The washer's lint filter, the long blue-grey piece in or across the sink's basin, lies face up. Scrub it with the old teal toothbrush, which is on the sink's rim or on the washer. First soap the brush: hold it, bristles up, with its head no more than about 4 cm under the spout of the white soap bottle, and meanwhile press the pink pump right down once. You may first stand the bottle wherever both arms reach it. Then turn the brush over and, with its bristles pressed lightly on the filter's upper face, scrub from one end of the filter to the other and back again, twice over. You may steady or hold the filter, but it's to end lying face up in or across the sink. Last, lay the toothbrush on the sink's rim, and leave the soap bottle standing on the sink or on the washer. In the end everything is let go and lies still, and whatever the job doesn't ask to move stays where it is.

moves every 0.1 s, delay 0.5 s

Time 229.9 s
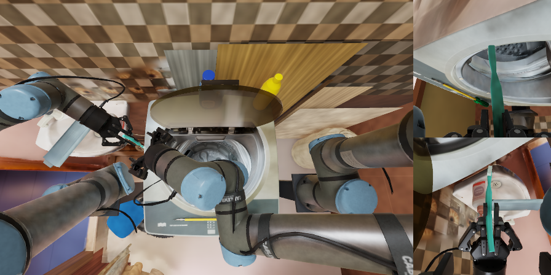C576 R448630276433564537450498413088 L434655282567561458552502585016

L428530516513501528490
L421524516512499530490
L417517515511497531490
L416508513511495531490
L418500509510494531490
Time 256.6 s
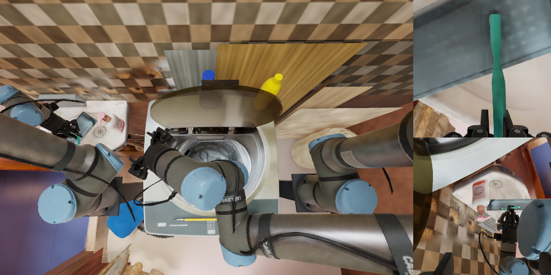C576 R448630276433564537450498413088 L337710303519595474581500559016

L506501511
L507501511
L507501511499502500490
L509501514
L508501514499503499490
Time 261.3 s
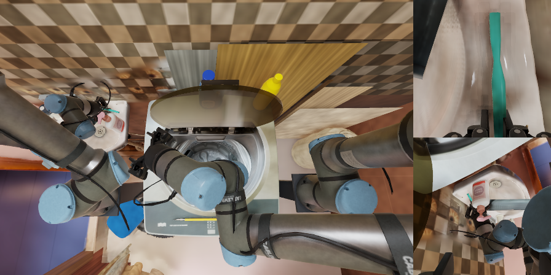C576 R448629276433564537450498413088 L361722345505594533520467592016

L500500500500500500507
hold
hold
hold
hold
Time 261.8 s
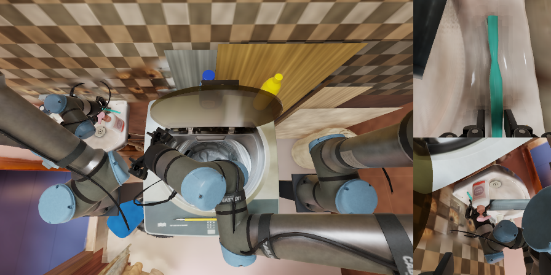C576 R448629276433564537450498413088 L361722345505594533520467592031

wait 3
L499490497
L499481493
L498472490
L497471490
L494464488500500500521
L492459485500500500521
L490454484501500500538
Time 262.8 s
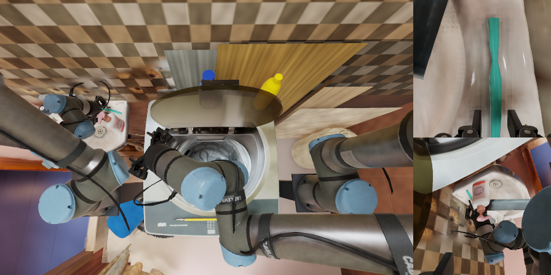C576 R448629276433564537450498413088 L361720344505594533520467592031

L490455484501500500526
L490455484500500500535
L490455484500500500527
L493471490500500500516
L497488496
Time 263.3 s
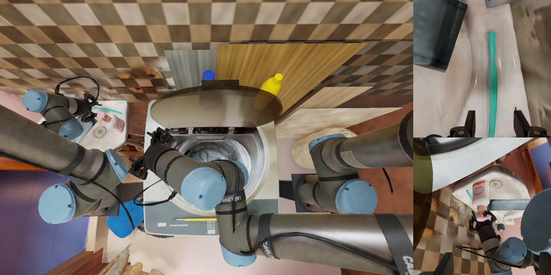C576 R448629276433564537450498413088 L358702338505594533520467592052

hold
hold
hold
hold
hold
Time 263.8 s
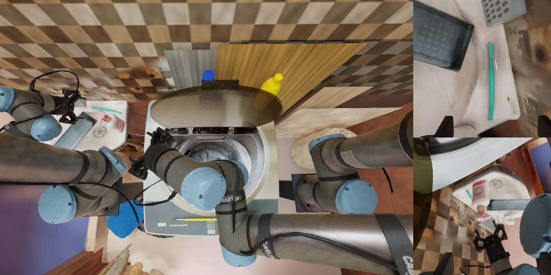C576 R448629276433564537450498413088 L355686332505594533520466592087

hold
hold
hold
hold
hold
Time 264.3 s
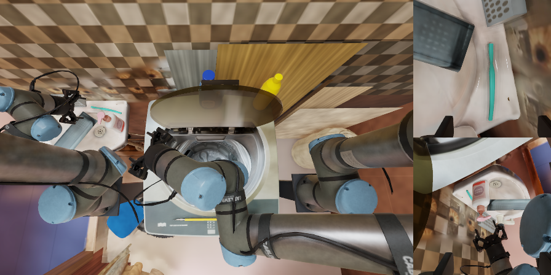C576 R448629276433564537450498413088 L355686332505594533520467592087

hold
hold
hold
hold
hold
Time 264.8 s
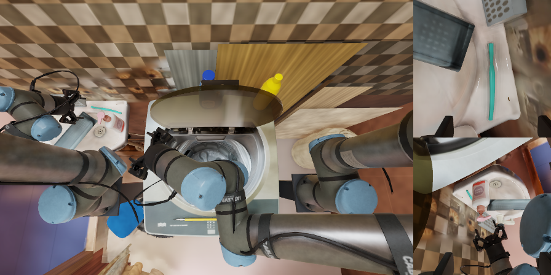C576 R448629276433564537450498413088 L355686332505594533520467592087

done
